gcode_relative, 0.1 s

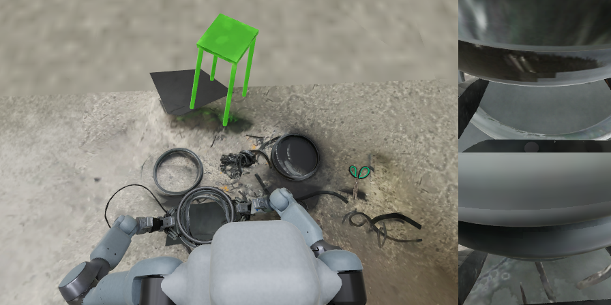R 253 60 60, -12 79 -60, 99 14 0, 101. L 228 259 64, 11 -79 -60, -99 -13 0, 101. Camera 55 38 1460, 35 0 -94, -4 -100 -2

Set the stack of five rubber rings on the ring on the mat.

T1 G91 G1 X0.7 Y4.9 Z-0.9 A0.0 B-0.2 C0.6 S101.4
T2 G91 G1 X-0.2 Y4.7 Z-1.3 A0.0 B-0.1 C0.5 S101.4
